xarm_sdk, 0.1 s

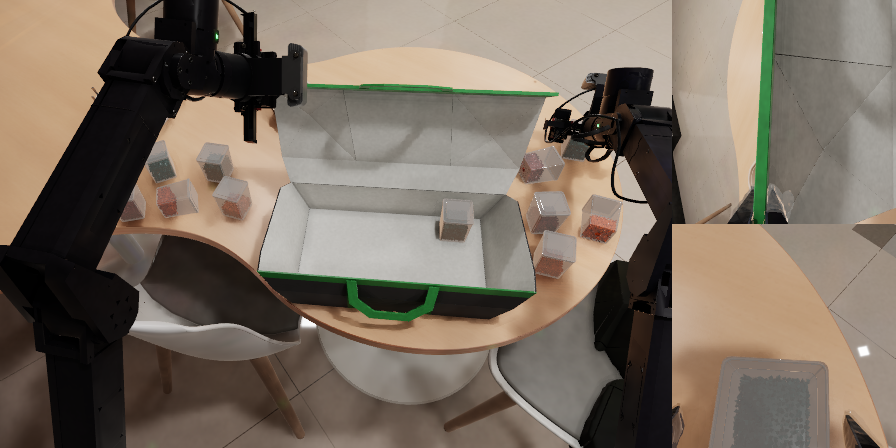R 655 -446 66, 68 -18 -71, -26 -97 0, 76. L 563 103 267, 58 -55 -59, -68 6 -73, 5. Camera 0 -1 704, 57 4 -82, 2 -100 -4
right.set_servo_cartesian([655.1, -446.2, 66.4, -179.9, -44.8, -15.2])
right.set_gripper_position(732)
left.set_servo_cartesian([563.3, 102.8, 267.0, -129.2, -20.1, -117.9])
left.set_gripper_position(48)

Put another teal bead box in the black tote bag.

right.set_servo_cartesian([667.8, -451.0, 49.4, -180.4, -44.4, -14.5])
right.set_gripper_position(718)
left.set_servo_cartesian([563.3, 102.7, 267.0, -129.2, -20.1, -117.9])
left.set_gripper_position(0)
